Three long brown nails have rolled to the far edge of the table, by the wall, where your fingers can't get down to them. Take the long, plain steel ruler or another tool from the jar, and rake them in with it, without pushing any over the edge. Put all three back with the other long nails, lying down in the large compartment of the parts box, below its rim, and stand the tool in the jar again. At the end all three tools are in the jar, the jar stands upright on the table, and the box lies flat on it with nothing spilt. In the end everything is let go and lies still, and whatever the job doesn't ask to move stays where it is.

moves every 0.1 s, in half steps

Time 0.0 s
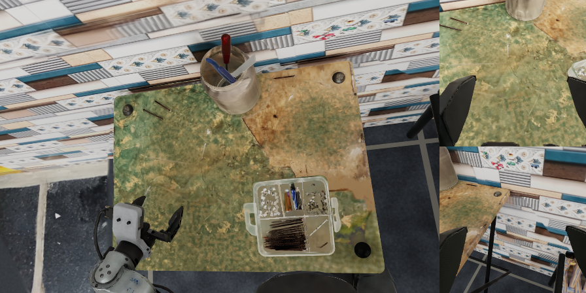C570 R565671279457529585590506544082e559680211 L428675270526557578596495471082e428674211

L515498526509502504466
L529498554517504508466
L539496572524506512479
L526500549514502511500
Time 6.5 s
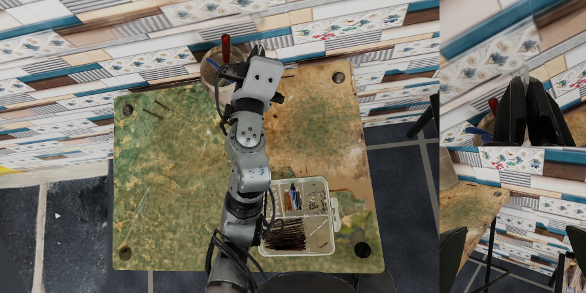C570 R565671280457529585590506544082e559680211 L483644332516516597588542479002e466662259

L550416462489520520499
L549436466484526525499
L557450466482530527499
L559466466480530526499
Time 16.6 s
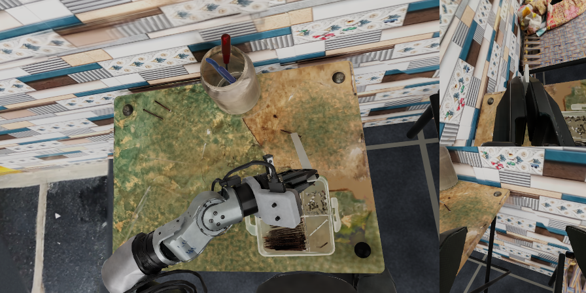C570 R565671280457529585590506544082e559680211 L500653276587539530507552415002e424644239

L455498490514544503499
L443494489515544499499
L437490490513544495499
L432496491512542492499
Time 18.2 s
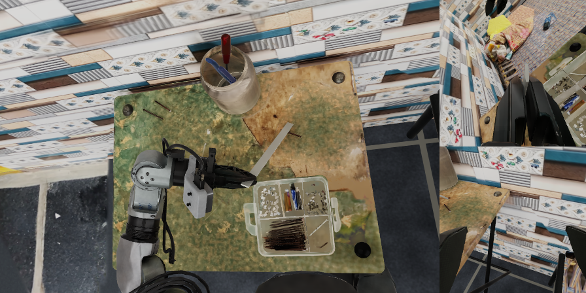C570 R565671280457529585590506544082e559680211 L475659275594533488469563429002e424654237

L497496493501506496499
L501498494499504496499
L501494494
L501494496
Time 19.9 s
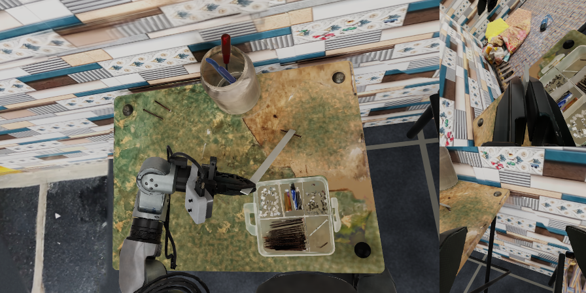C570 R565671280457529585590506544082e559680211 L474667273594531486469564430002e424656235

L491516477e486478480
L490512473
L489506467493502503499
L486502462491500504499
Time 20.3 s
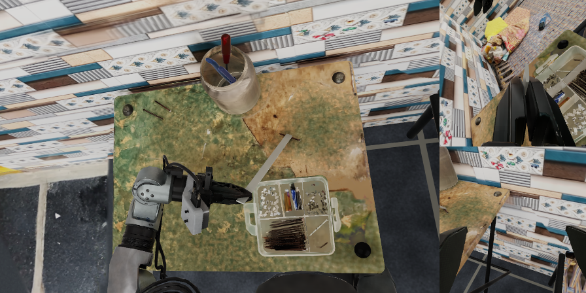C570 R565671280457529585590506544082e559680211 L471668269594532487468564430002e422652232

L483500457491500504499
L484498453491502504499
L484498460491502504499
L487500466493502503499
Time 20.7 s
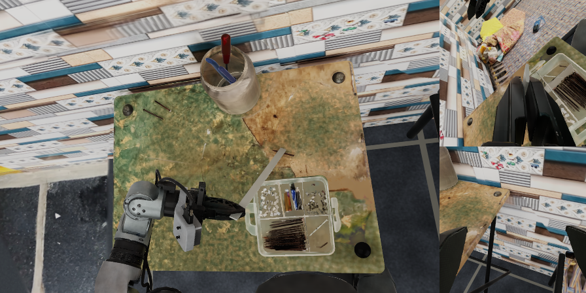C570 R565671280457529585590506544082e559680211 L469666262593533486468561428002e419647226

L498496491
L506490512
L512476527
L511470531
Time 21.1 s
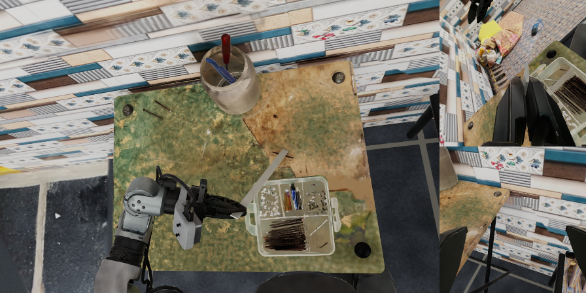C570 R565671280457529585590506544082e559680211 L470663263593533483466560428002e420646228

L508442526
L507416522
L503438513
L501474506494498499499
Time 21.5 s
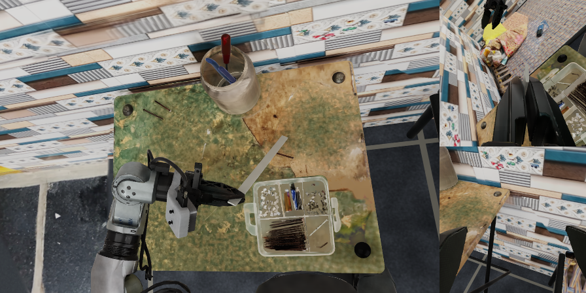C570 R565671280457529585590506544082e559680211 L471652267593534484466560428002e420643230

hold
hold
hold
hold
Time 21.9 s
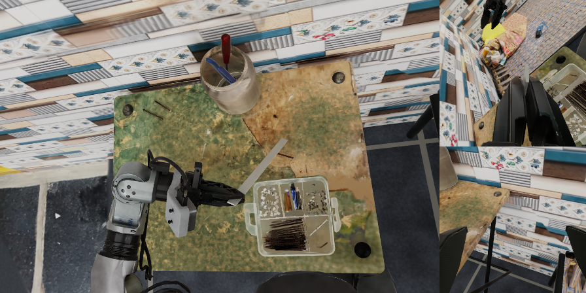C570 R565671280457529585590506544082e559680211 L471652267593533484466559427002e420643230

L480486516493486494499
L462470532488472489499
L455460545483462486499
L460454549483460486499
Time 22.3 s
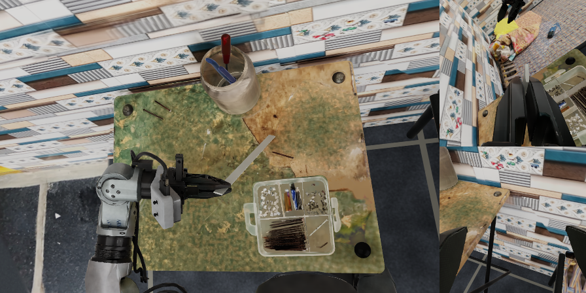C570 R565671280457529585590506544082e559680211 L466647272596527496481555418002e420641229

L464454549480458487499
L466454550480458489499
L466456552478458489499
L463458553478460489499
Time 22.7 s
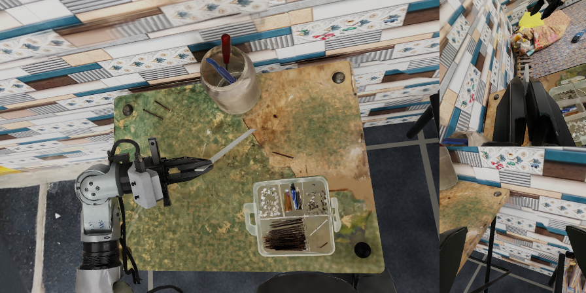C570 R565671280457529585590506544082e559680211 L461639280596522516505545411002e420638228

L459462554478458489499
L456466558478458489499
L452472557476458490499
L450474557477458491499
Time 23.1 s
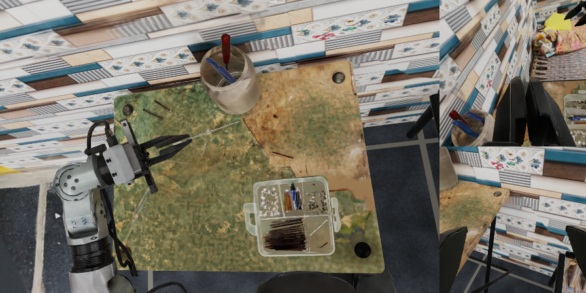C570 R565671280457529585590506544082e559680211 L455631289591518536529533410002e420636229

L444482557476456488499
L442488557476456488499
L438488556478456487499
L435492553478456487499
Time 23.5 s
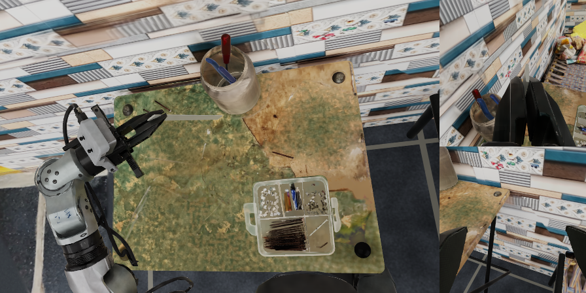C570 R565671280457529585590506544082e559680211 L446626298582516556552520417002e422635233

L431494550478456487499
L430496548481456485499
L428500545481456485499
L425504543481456485499
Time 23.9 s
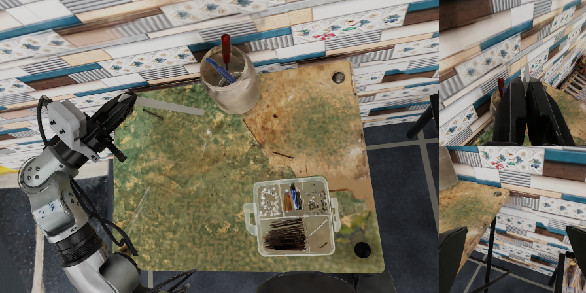C570 R565671280457529585590506544082e559680211 L435623306567514573573506432002e424632236

L426504539483456484499
L423508534485456484499
L424510530485458484499
L426510528487458485499
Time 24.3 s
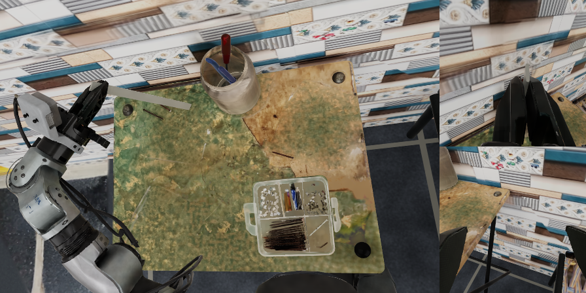C570 R565671280457529585590506544082e559680211 L423621312548512587588493452002e426630240

L423516524487456485499
L424520518487456485499
L431518515489458483499
L434518512489458483499
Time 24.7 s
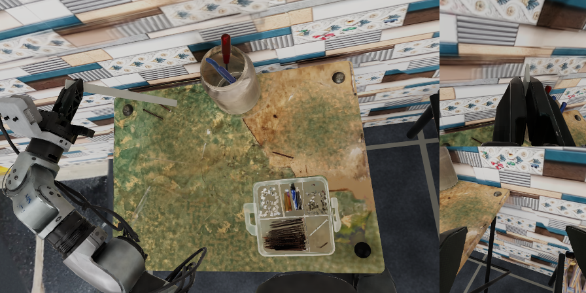C570 R565671280457529585590506544082e559680211 L410623315525513596595480477002e428627242

L437518508491458484499
L441516507495460485499
L448518505498462483499
L452516504498462483499
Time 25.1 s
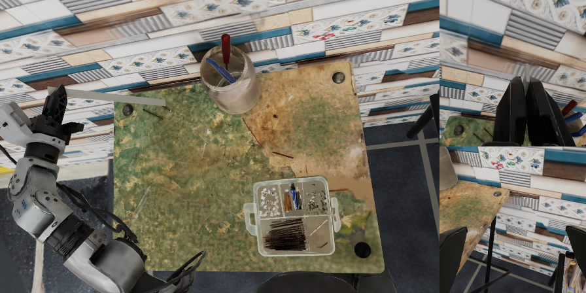C570 R565671280457529585590506544082e559680211 L398628316501515599595469504002e427629241

L459512501500462482499
L463512500502462482499
L466514496504462482499
L472508498506464483499
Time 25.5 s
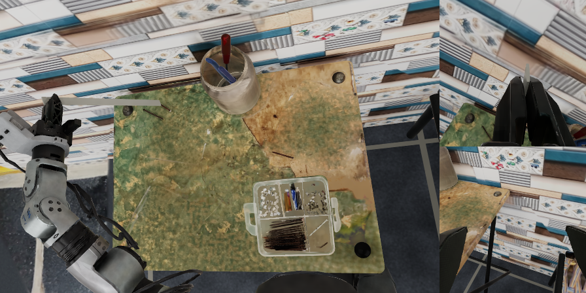C570 R565671280457529585590506544082e559680211 L390634316478520596587459528002e424636238

L474508496508462483499e494546499
L475512494506460483499e497548503
L479518493506462483499
L471514485507458485499
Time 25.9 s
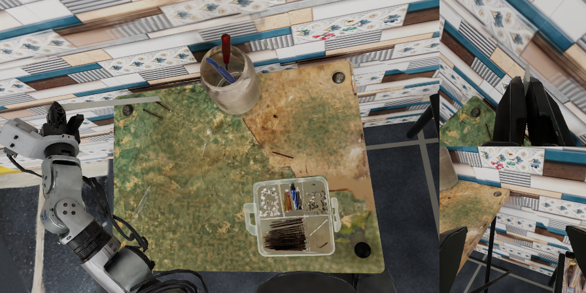C570 R565671280457529585590506544082e559680211 L385641315458524588572450548002e423644238

L480526489505460485499
L486532491503464486499
L490514492504472491499
L491512494501478494499
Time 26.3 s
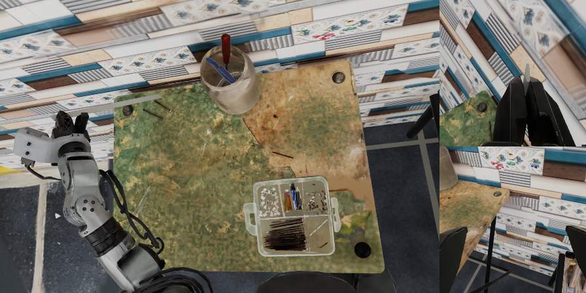C570 R565671280457529585590506544082e559680211 L383648314444529578556444561002e425651239

L495510497500484498499
L497516497498486498499
L497512497498488500499
L498506498500490502499
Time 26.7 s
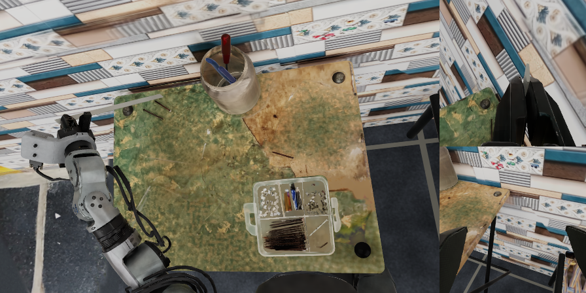C570 R565671280457529585590506544082e559680211 L382652314440532573548442565002e426653240

L498504500500492502499
L498502500499494504499
L498502500499494504499
L498504500499494504499
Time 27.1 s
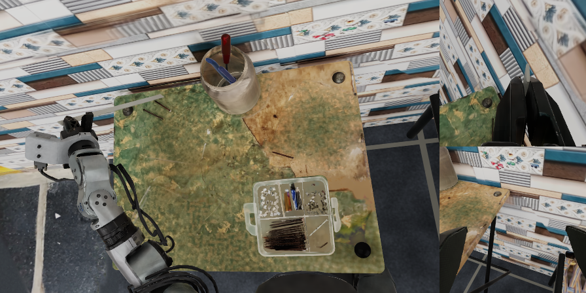C570 R565671280457529585590506544082e559680211 L382654314438534571545441567002e426655240

L500502500499494504499
L500494500
L500490500
L500488500499500506499
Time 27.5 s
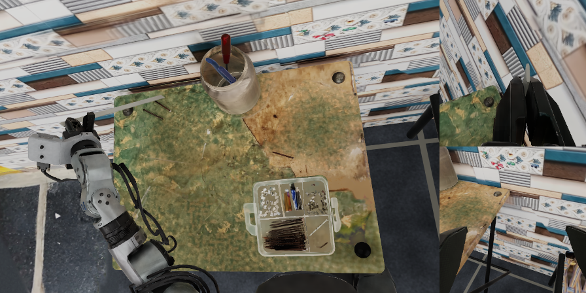C570 R565671280457529585590506544082e559680211 L382655314437534570543441568002e427655241

L500490500499500506499
L502492500
L500492500
L500494500
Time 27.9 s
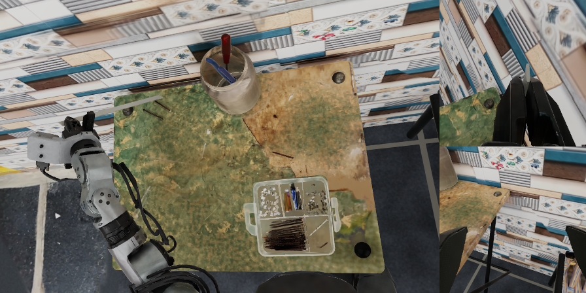C570 R565671280457529585590506544082e559680211 L382654314436533569544442568002e427655241

hold
hold
hold
L497520495
L494540490
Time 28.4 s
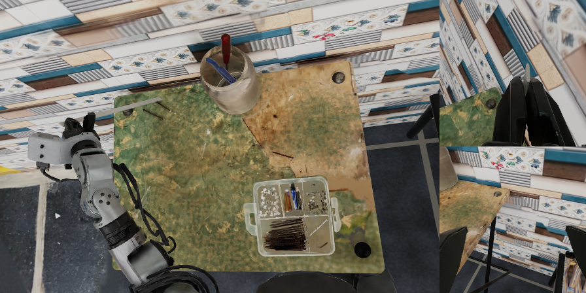C570 R565671280457529585590506544082e559680211 L381656313436534569544444570002e426656240

L492544490
L495532495506500499499
L492522490506500499499
L489518483
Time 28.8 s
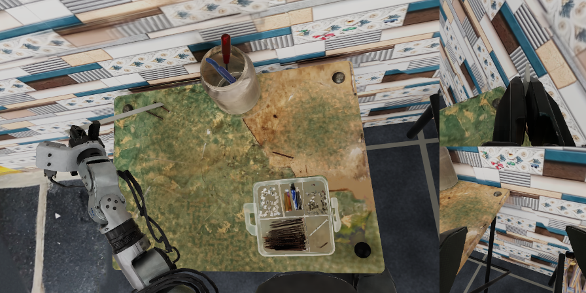C570 R565671280457529585590506544082e559680211 L380662311436532570545442568002e426659237

L489514477
L488510473498498498499
L488508460498490500499
L491508449498484498499
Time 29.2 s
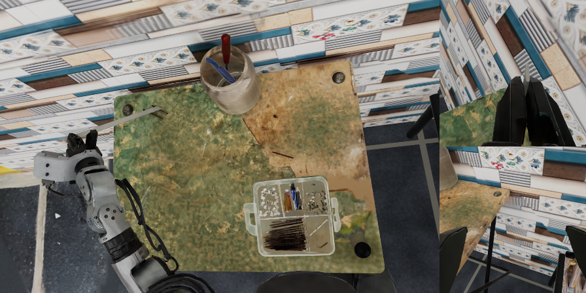C570 R565671280457529585590506544082e559680211 L378662306434531568544442569002e425662233

L494506435498480498499
L497508432499480496499
L498504452498486498499
L499506457498488498499
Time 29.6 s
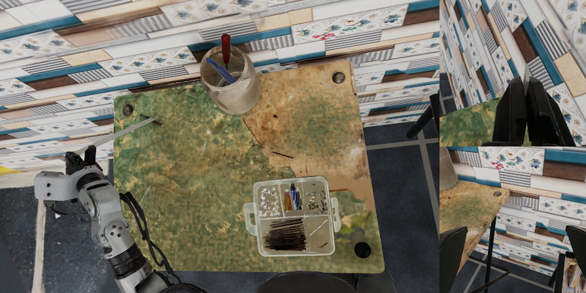C570 R565671280457529585590506544082e559680211 L377662297428531562537442573002e424665227

L499508457498488498499
L500508455498488498499
L500508463498488498499
L499508469498490498499e507516489
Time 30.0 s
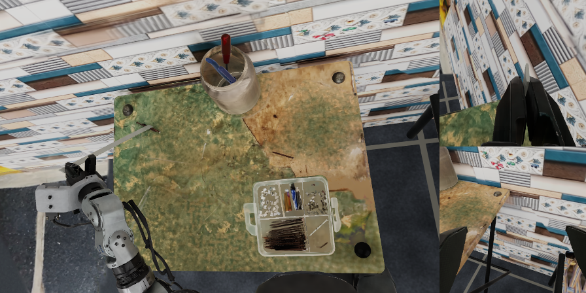C570 R565671280457529585590506544082e559680211 L378662291424531557532441574002e425667223

L498510473498492498499
L495508474497494497499
L495508476496494499499
L497510477496494499499
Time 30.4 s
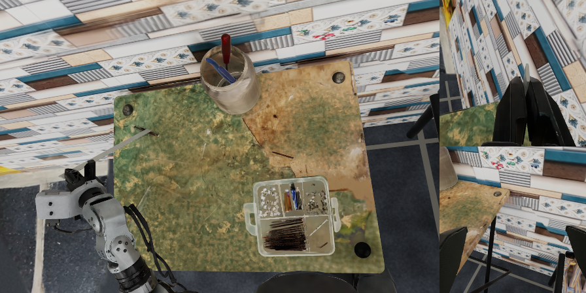C570 R565671280457529585590506544082e559680211 L378662288423531555530441575002e425669222

L499510477496494499499
L497510479497494497499
L495510485497494497499
L496512489
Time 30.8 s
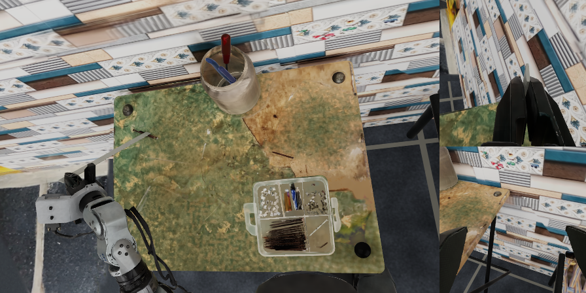C570 R565671280457529585590506544082e559680211 L378662286422531554528441576002e425669221

L496512491
L497510493
L497512493
L497510493
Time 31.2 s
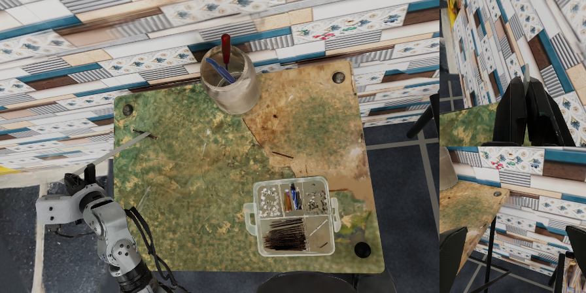C570 R565671280457529585590506544082e559680211 L378662286421532553528441576002e426670221

L497508495
L499508496
L498506498
L498506498
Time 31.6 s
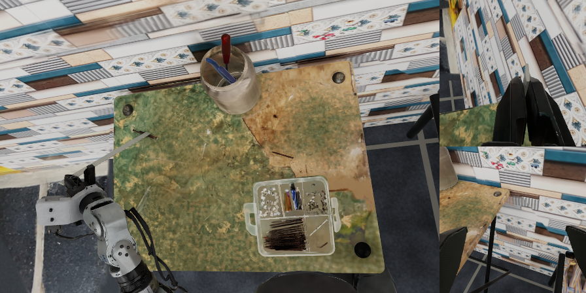C570 R565671280457529585590506544082e559680211 L377663285421532553527441576002e426670221

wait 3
L493502503
L484502507
L488502489500498500499
L497502469500494502499
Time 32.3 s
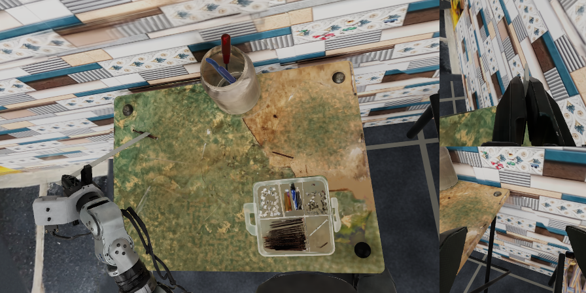C570 R565671280457529585590506544082e559680211 L376664284421532551526442577003e425670220

L506498446502488500499
L508496436502484500498
L512492429504482501498
L513490425504482501498
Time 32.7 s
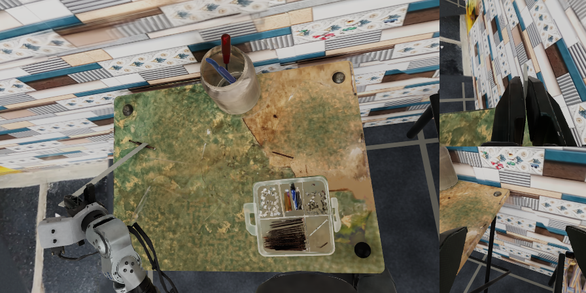C570 R565671280457529585590506544082e559680211 L377665273416533543518443580004e427673213

L513488423504482501498
L515488423504482501498
L517490424504484501498
L519492424504484501498
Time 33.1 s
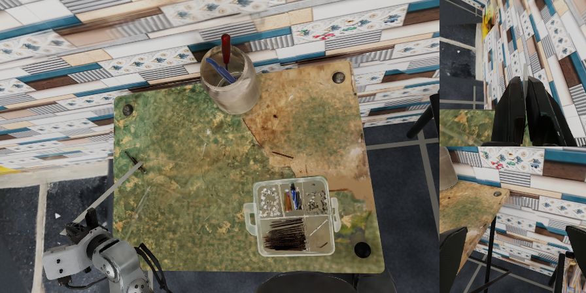C570 R565671280457529585590506544082e559680211 L379665259412533534509443581004e431676205

L519494424504484501498e529518461
L521492427504486501498e531516464
L521492427502488502498
L522492429500488502498
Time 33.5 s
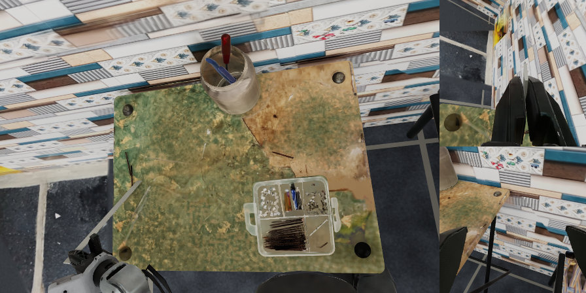C570 R565671280457529585590506544082e559680211 L382665246409533525502442582003e436678198

L520494439502490500498
L518496449502492500498
L508488483502498500498
L500480516502504500498
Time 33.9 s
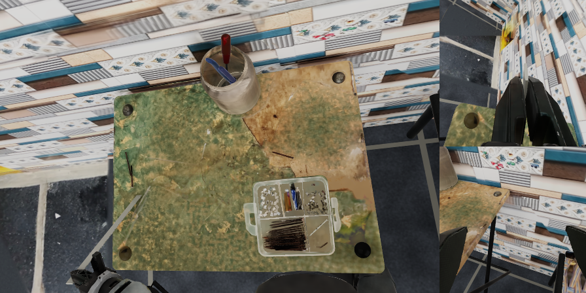C570 R565671280457529585590506544082e559680211 L384663239408532521498443582003e438678193

L488468536502510500498
L481464539502514498498
L468442540502524498499
L459422538505530497499
